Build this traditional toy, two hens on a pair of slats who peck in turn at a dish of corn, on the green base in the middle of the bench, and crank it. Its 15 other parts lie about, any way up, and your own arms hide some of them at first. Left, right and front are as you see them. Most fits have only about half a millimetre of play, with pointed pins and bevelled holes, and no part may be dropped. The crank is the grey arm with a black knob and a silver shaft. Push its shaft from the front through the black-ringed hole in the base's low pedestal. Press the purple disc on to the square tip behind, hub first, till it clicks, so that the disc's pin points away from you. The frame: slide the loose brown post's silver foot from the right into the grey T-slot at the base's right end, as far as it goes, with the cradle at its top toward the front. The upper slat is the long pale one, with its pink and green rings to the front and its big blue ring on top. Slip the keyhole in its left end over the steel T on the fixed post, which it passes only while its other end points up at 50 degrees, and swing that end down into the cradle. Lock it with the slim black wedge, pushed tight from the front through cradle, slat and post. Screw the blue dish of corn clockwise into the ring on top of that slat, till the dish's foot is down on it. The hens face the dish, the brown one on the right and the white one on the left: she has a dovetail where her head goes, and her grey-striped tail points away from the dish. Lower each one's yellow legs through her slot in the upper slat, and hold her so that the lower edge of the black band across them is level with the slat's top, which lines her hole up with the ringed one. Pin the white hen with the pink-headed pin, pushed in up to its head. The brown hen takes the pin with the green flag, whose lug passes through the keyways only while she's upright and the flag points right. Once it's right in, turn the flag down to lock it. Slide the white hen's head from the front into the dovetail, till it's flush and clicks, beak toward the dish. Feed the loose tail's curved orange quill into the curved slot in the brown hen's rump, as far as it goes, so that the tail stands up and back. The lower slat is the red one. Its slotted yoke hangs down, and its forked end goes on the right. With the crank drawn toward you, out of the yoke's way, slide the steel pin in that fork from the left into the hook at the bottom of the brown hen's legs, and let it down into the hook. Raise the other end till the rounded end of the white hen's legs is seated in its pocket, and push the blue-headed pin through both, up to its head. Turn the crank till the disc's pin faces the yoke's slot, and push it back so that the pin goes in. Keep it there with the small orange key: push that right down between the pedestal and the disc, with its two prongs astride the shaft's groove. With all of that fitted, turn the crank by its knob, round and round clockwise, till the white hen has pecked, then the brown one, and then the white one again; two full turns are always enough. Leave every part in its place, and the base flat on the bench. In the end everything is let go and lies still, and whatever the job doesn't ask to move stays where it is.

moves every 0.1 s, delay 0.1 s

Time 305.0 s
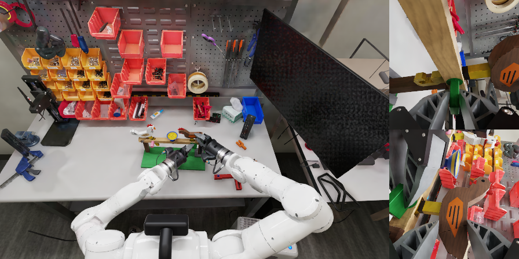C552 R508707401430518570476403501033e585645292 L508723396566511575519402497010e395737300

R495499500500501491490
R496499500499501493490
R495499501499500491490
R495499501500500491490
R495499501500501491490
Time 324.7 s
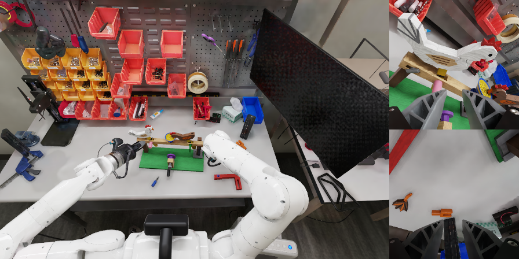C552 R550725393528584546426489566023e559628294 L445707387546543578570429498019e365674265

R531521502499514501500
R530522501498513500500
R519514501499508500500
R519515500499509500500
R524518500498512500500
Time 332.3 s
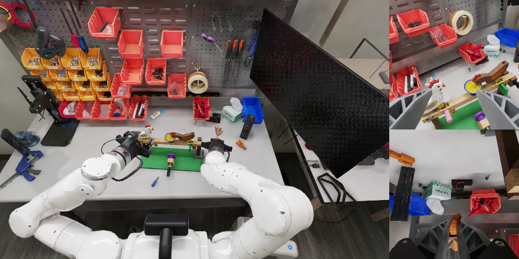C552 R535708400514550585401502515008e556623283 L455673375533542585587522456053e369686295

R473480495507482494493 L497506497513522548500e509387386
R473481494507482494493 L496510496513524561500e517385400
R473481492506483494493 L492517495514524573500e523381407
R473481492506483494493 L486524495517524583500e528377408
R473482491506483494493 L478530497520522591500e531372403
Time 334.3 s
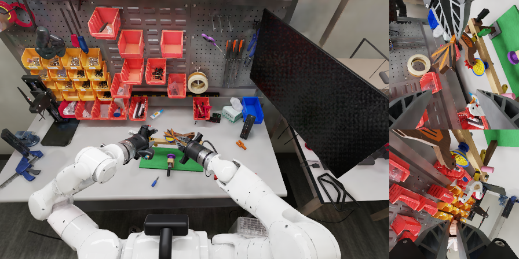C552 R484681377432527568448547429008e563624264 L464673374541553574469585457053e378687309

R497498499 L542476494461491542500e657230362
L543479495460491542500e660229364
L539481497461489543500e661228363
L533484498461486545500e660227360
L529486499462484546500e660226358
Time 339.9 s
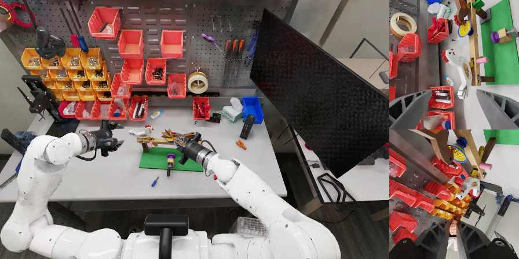C552 R483681377431527567449548428008e563624265 L426678379542563566495574433053e366689284

L450496489498489497500e494488461
L447492485498487499500e496482456
L448487482498486501500e501476458
L455479480499488503500e505465457
L463472480499489506500e511454458
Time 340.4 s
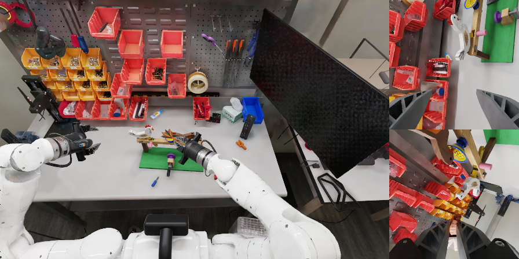C552 R483681377431527567449548428008e563624265 L402674372529564571510572431053e365680265

L476466482499491508500e518448466
L492460487499494511500e525442474
L511459494499497513500e531438483
L530462501499500515500e538437494
L549468508497504516500e543439504
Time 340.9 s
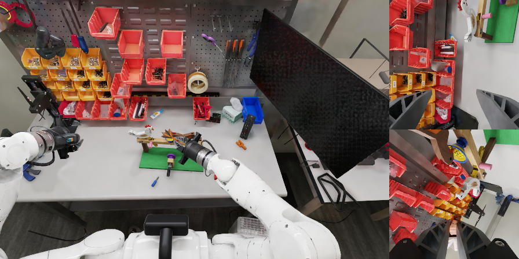C552 R483681377431527567449548428008e563624265 L398655365510568572505572431053e377653251

L566477514496508516500e547442515
L579490519495511515500e549449523
L587504519493513514500e550457529
L590517517492515513500e549465534
L589526513491515511500e547473535
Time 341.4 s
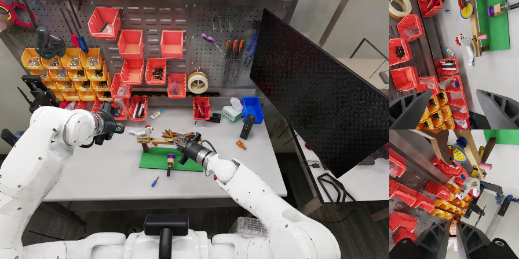C552 R483681377431527567449548428008e563624265 L435648371504576565475564428053e400627259

L584532507491515509500e543481533
L574534503491514507500e537487530
L560532499492511505500e530492525
L544525498494508503500e522496519
L526515498497505502500e513498511
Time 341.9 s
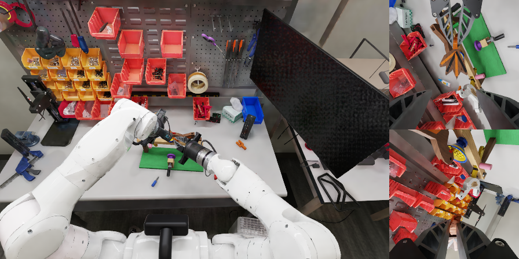C552 R483681377431527567449548428008e563624265 L471663373507585552450549428053e419619272

L510506500e505499505
L503502500
hold
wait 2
L501508504
L502516509
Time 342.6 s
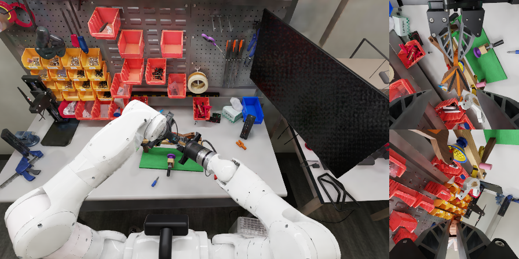C552 R483681377431527567449548428008e563624265 L476666373508586551448547429053e422618275

L501520510498500500500
L499518509
L499512507
L499509505
L499508505
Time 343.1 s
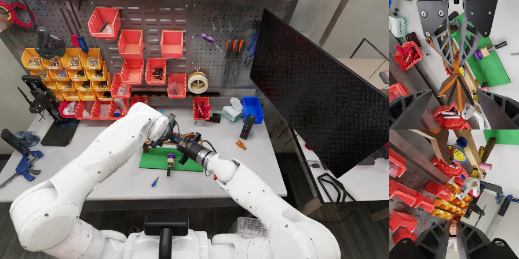C552 R483681377431527567449548428008e563624265 L477673377509586550448546429053e422619278

L498509505
L498506503
L498505503
L499506504
L499508505
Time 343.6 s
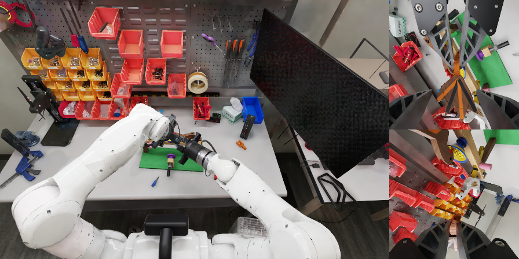C552 R483681377431527567449548428008e563624265 L477676379509586550448546429053e422619280

L498507504
L498504502500500500460
L498502501500500500460
L498501501500499500460
L498501501500499500460
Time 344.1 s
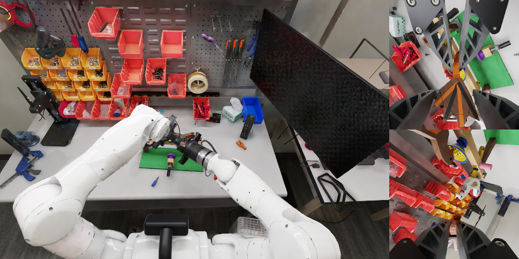C552 R483681377431527567449548428008e563624265 L477678380509586550448546429045e422619280

L498500501500499500460
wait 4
R500500500500500500514
R500500500500500500512
R500500500500500500509
L503500498
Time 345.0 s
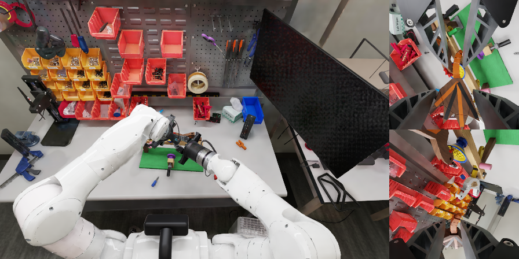C552 R483681377431527567449548428018e563624265 L476678380508586550449546428045e422619280

L503500498
L503500498
L502500499
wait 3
R509497492
R518494484
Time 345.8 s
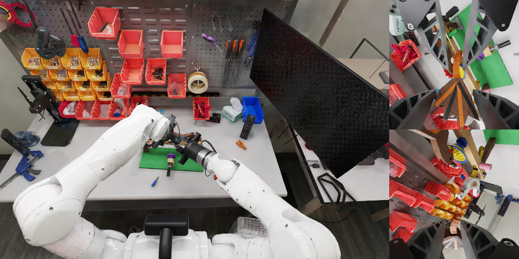C552 R483680376430527567450548428018e563624263 L477678380508586550448546428045e422619280

R526490482
R529488483
R533486492 L503501503503503501490
R535485499 L505501507506505501490
R535484503 L505502507507505501490
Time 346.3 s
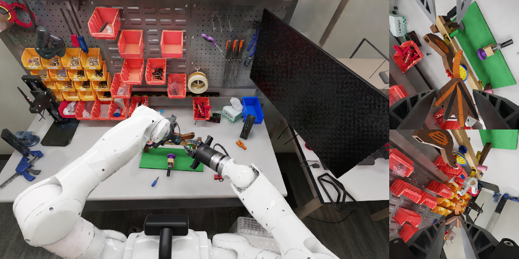C552 R496675369430527566450548428018e569629249 L478678381509585552446548431045e422619280

R534484503 L506502508509505502490
R535484503 L508503510510506502490
R535484503 L508503510510507502490
R535484502 L507503511510507502490
R536484502 L508503511511508502490
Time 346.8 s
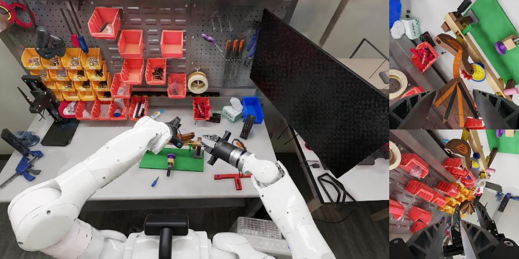C552 R512667370430527566450548428018e572633244 L482679386514575565438557446045e420619278

R535484503 L507504511511507502490
R522491503 L508505513512508502490
R508497501 L510505516514510503490
L510507516515510503490
L510509516515510502490
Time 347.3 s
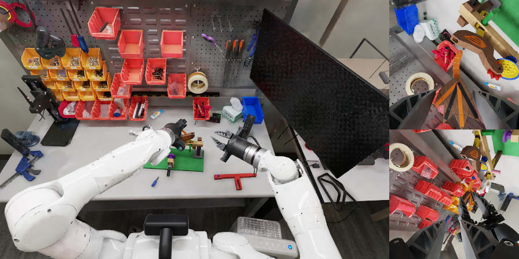C552 R523662370430526567449548428018e574635243 L489679394523558578429565473045e419619279

L510509515514510502490
R500502500 L508509513512508502490
L505508511509506502490
L504510507505503502490
L502510505503501501490
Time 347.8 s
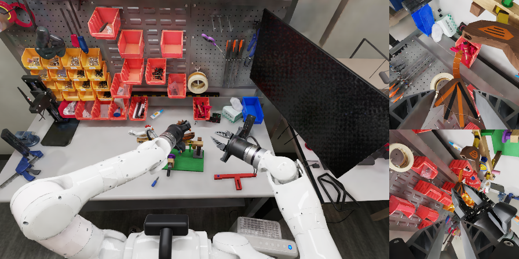C552 R523663370430527567450548428018e574635243 L494681400534540585425566499044e419620283

L503509503502502501490
L502508503502502501490
L502507504
L503508504502501501490
L502505503
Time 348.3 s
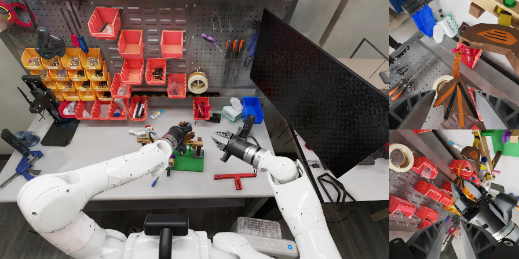C552 R523663370431527567449548428018e574635243 L497684401537537585424565504044e420621286

L499504502
L498502501
L498501501
L499501501
L499501501
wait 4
L502501500500499504490
L504502499499498507490
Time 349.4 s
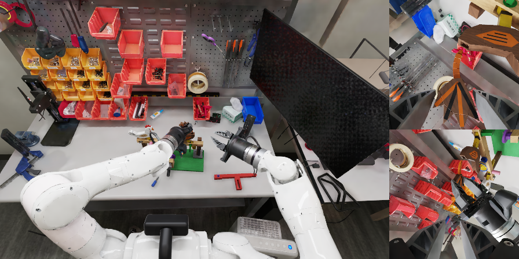C552 R523663370431527567449548428018e574635243 L497686402536537586423564505044e422621288

L507500498500499508490
L507498498500500508490
L506499499500500509490
L506498500501500509490
L506499499501500509490
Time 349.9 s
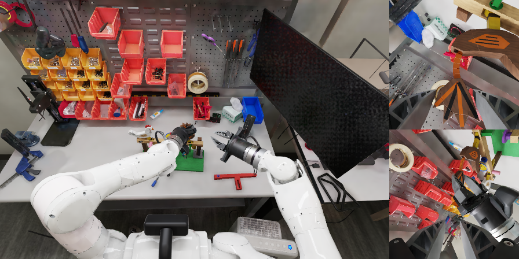C552 R523663370431527567449548428018e574635243 L499688402528543586414552502044e430619286

L506500499501500509490
L505500500501500508490
L505502499501500508490
L503500499501500505490
L502499499
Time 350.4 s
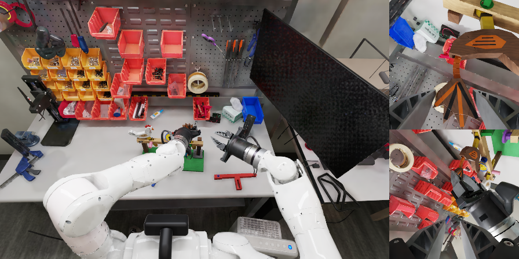C552 R523663370431527567449548428018e574635243 L500689401522545586408539503044e437619284

L501498500
L501498500
L501498500
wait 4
L502501500499501505490
L504503500497501509490
L505503501499500512490
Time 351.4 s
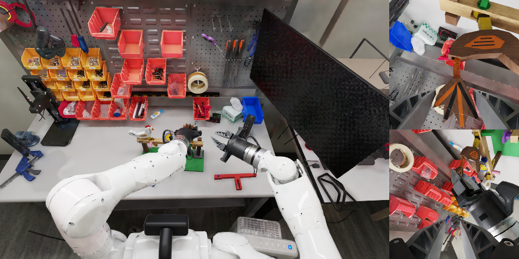C552 R523663370431527567449548428018e574635243 L501690401520548586406534503044e440619284

L506503501501500514490
L504503500501500509490
L503502501501500508490
L503504501500500511490
L504503500500500509490
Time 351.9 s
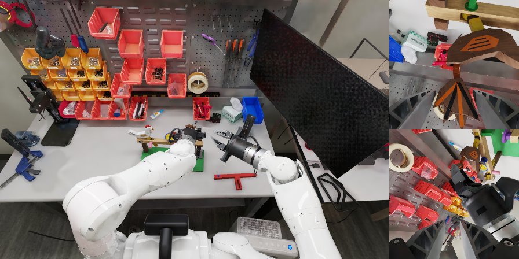C552 R523663370431527567449548428018e574635243 L503691401510550586401514503044e449620283

L503503500501499509490
L503505500501500511490
L503505500500500509490e505504509
L502502500500500504490e497501509
hold
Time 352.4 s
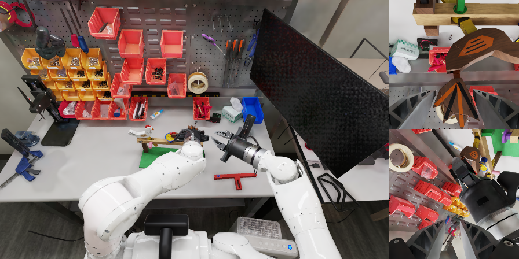C552 R523663370431527567449548428018e574635243 L505693401502550586400498503044e455621283

hold
hold
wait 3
L499500500500500500514
L499500500500500500509
L500500500500500500507
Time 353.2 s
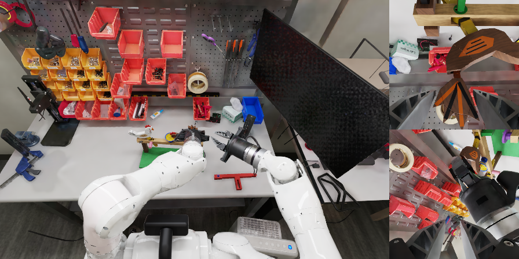C552 R523663370431527567449548428018e574635243 L505693401502551586400498503049e455621285

hold
hold
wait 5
R508513500497499496515 L500497495
R516527501494498492515 L500494489
R514520502495499494509 L499495491
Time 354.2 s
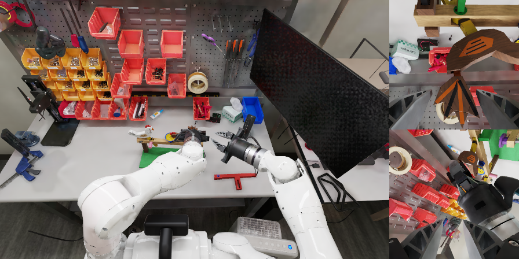C552 R524666370431531565452548426028e574635244 L505693400502551586400498503053e454621284

R513520502495498494500 L499495492e490497500
R516527501494497492500 L499495491e489497500
R519532502493497491500 L501494489
R513520501495498494500 L501496493
R513520501495498494500 L500498497
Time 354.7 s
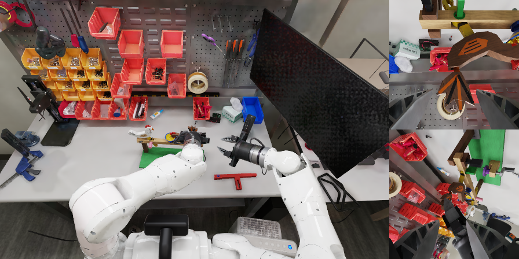C552 R532679370434547558462546420033e575632250 L505690396502551586400498503053e451620282

R516527501494497492500
R519532501493497491500
R513521501495498494500
R513521501495498494500 Le495500505
R516527501494497492500 Le494500506
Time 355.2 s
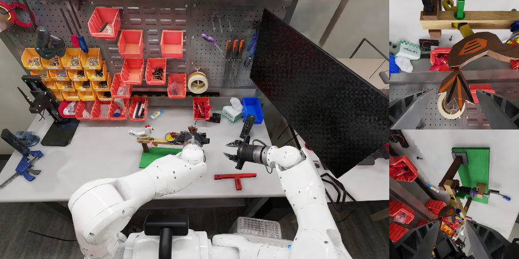C552 R540691370438560550470541414033e575631258 L505690395502550586400498503053e450620282

R519532501493497490500
R512521501495498493500
R512521501495498494500
R516528500494497492500
R519533500492496490500
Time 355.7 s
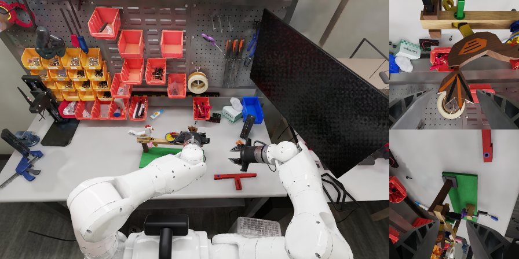C552 R547704371446573541479536409033e574629267 L505690395502551586400498503053e449620283

R512521501495497494500
R512521501495498494500
R517527501494497492500
R519532500492497490500
R512522500495498493500
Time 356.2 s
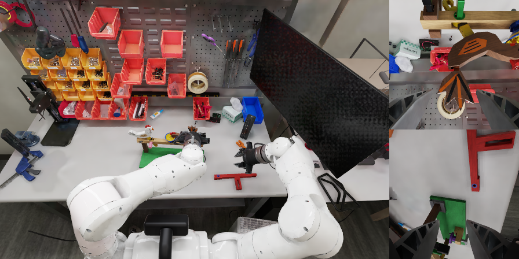C552 R556718371455584530489527404033e573630277 L505690395502551586400498503053e449620283

R512522500495498493500
R517527501494497492500
R519532501492496491500 Le496500504
R513522501495498494500 Le496500505
R512522501495498494500
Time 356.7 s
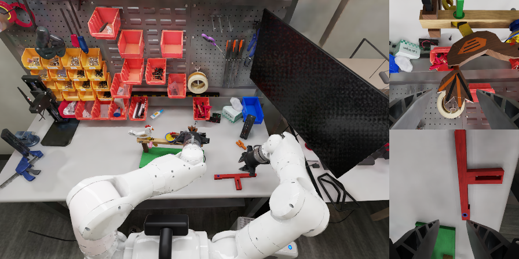C552 R564731371466592518496518402033e570631289 L505690395502550586400498503053e448620284

R517527500494497491500
R518531500492497490500
R513521501495498494500
R511518500496498495500
R511517500496498495500
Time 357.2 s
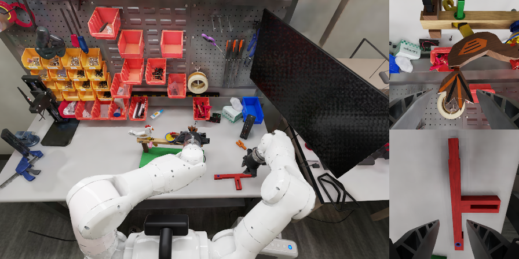C552 R571743371478597508501509400033e567634299 L505690395502551586400498503053e448620284

R509516500496498495500
R507513501497498496500
R506510501497499497500
R505508500498499498500
R505507500498499498500
